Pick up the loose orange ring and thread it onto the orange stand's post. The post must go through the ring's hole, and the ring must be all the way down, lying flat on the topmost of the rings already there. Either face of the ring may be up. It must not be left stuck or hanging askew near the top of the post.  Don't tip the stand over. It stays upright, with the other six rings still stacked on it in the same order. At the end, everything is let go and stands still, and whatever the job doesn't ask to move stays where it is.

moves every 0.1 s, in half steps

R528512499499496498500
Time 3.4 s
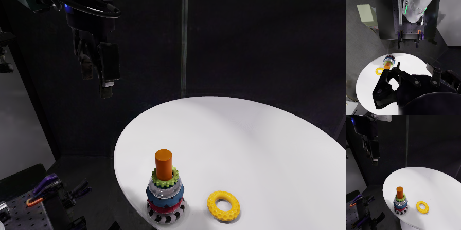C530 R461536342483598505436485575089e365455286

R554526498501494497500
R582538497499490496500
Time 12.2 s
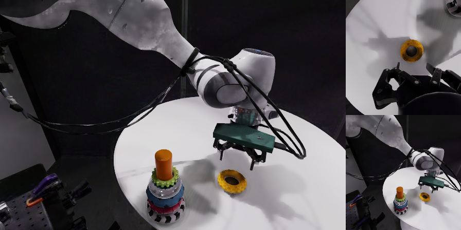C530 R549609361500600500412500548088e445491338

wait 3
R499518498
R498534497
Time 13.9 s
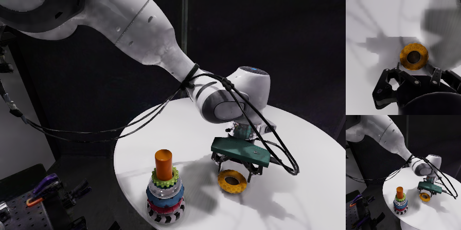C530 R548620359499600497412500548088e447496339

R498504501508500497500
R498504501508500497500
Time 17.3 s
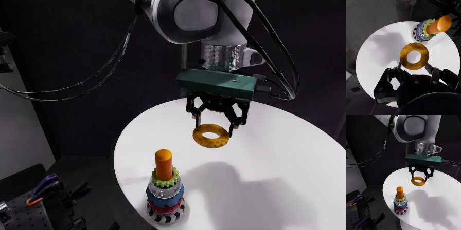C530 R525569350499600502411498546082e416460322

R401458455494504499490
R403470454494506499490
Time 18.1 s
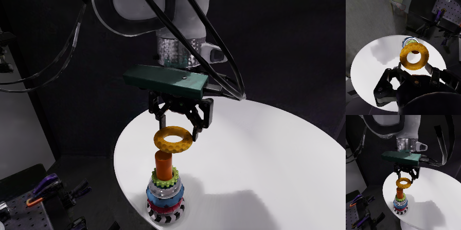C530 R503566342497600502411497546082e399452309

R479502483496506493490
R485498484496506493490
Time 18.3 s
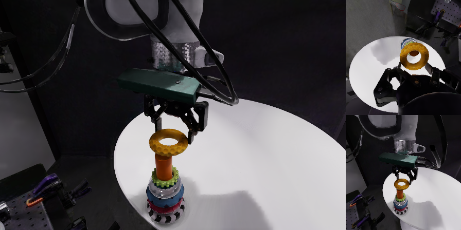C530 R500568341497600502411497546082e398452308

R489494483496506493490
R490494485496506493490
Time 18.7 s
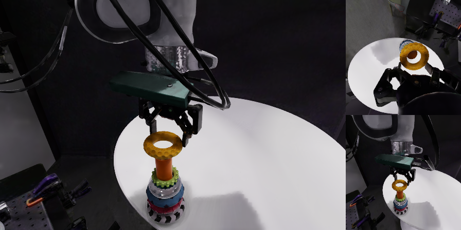C530 R497569340497600501411496546082e396452307

R498492487496506493490
R504490488497506492490
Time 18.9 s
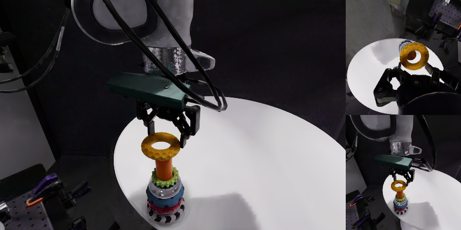C530 R496569340497600501411496546081e395451306

R508488490497506492490
R511488491496506493490
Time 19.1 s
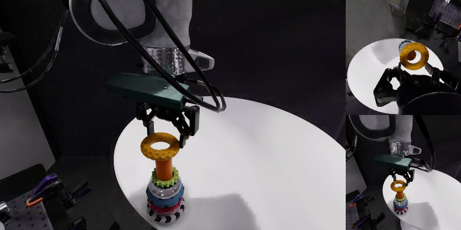C530 R496569339497600502411496546081e395451306

R511488491496506493490
R512488492496506493490
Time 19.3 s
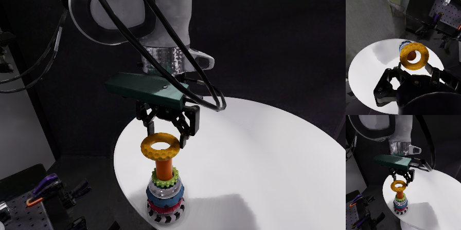C530 R497569339498600501411498546081e395451306

R508490495497504495490
R506492498
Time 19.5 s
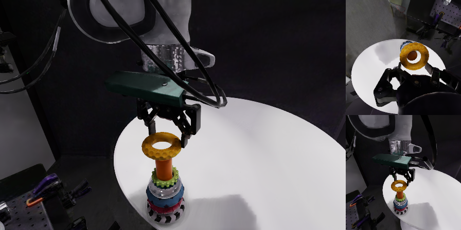C530 R497568338499600500412499547081e394451305

R503496501
hold
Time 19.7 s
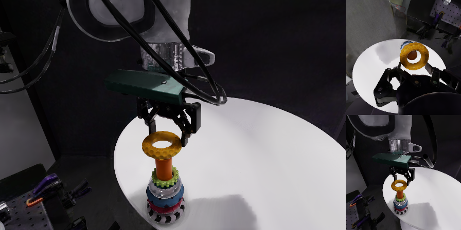C530 R497567338500600500412500548081e394451305

hold
hold
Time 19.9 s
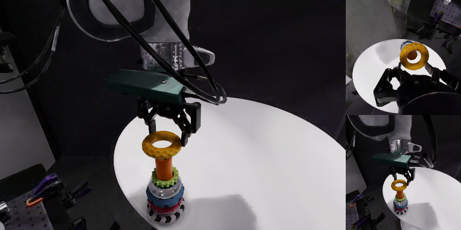C530 R497567339500600500412500548081e394451305

hold
R503512501
R504520502
R504530502
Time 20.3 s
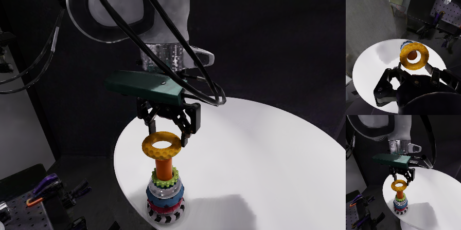C530 R497568339500600500412500548081e394451305

R504540502
R506548501
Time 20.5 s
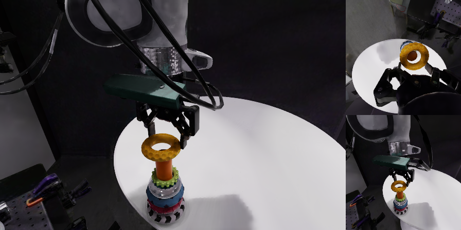C530 R497570339500600500412500548081e394451305

R508554502
R510562501
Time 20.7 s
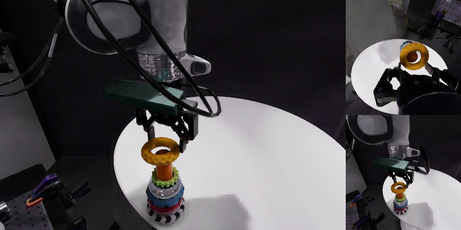C530 R496572338501600500412501548081e395451306

R511564502
R510562505
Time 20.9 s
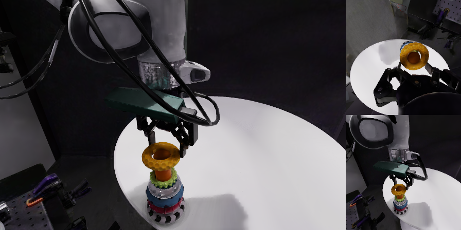C530 R497576338501600499412501548081e397452307

R510556505
R509548506
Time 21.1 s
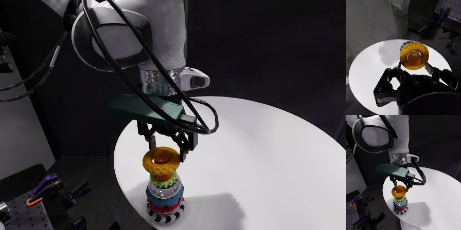C530 R497579338501600498412502548081e399452309

R509540506
R508536505
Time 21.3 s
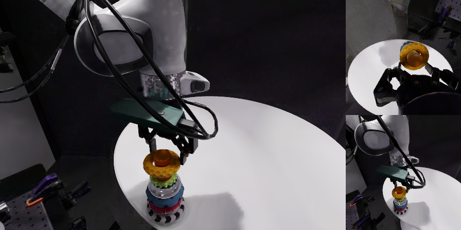C530 R497581338501600498412502548081e400452309

R508536505
R508536505
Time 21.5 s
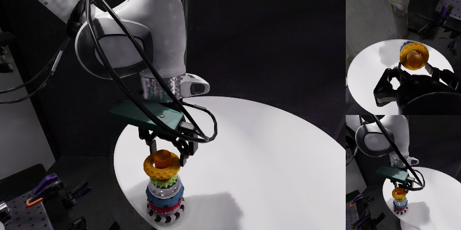C530 R497582338501600498413502548081e400453310

R508536505
R508530505
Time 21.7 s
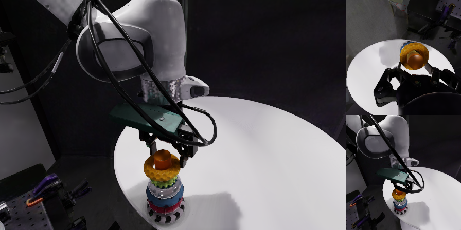C530 R497583338501600498413502549081e401453311

R508524505
R508520505
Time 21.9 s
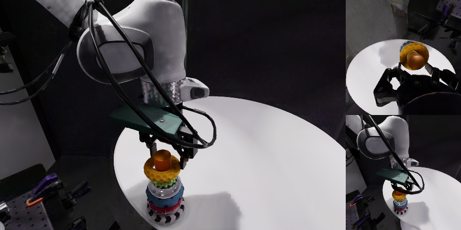C530 R497584338501600498413502549081e402453311

R508518505
R508516502
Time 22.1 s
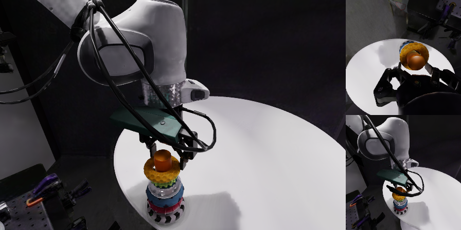C530 R497585339500600500412500548081e402453311

R508512502
R508504502
